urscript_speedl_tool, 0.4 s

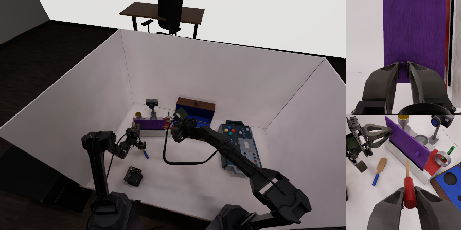R 28 674 448, -55 68 49, 67 0 75, 13. L -195 817 567, 35 0 94, 1 100 0, 12. Camera 987, 2 78 63, 100 -3 0

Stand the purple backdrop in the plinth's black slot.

speedl(in_tool([0.000, 0.000, 0.000, 0.00, 0.00, 0.00]), a=5) # right
rq_move(255) # right
speedl(in_tool([0.003, 0.004, 0.001, -0.01, 0.00, -0.03]), a=5) # left
rq_move(255) # left
